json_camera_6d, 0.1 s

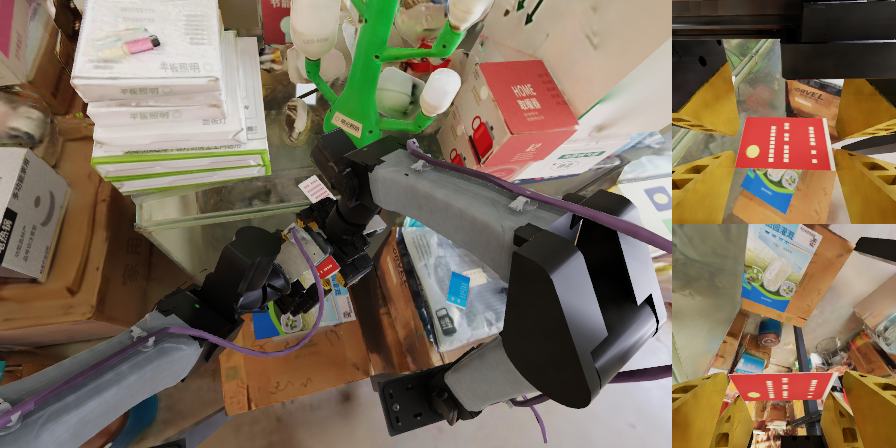R -20 54 588, -35 55 76, 59 76 -27, 93. L -48 69 572, 54 -17 83, 62 75 -25, 79. Camera 615, 12 -40 -91
{"right": {"position": [-0.020, 0.054, 0.588], "rotation": [0.729, -0.354, 0.585, 0.590, 0.760, -0.275], "gripper": 0.093}, "left": {"position": [-0.048, 0.069, 0.572], "rotation": [0.573, -0.644, -0.506, 0.619, 0.745, -0.248], "gripper": 0.079}}

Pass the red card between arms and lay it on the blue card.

{"right": {"position": [-0.020, 0.053, 0.588], "rotation": [0.730, -0.355, 0.584, 0.589, 0.760, -0.275], "gripper": 0.087}, "left": {"position": [-0.048, 0.069, 0.572], "rotation": [0.573, -0.644, -0.507, 0.619, 0.746, -0.248], "gripper": 0.076}}
